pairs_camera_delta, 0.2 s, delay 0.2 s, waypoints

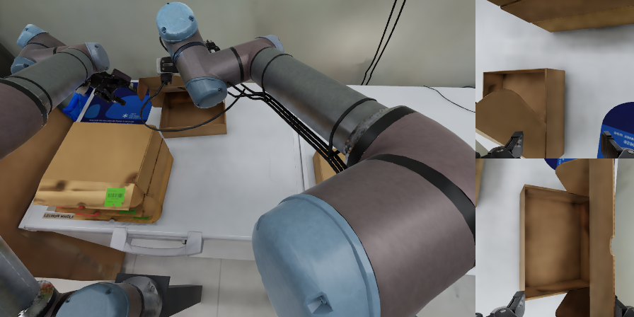R -122 -227 721, -1 11 99, -7 -99 11, 88. L -409 -232 836, 60 36 71, -80 35 49, 88. Camera 750, -2 -50 -87

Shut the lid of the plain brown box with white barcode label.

R: position x=+7 y=+116 z=+60 rotation rx=+2.4 ry=-0.1 rz=-0.1 | L: position x=+0 y=+0 z=+1 rotation rx=+0.3 ry=+0.3 rz=+0.2
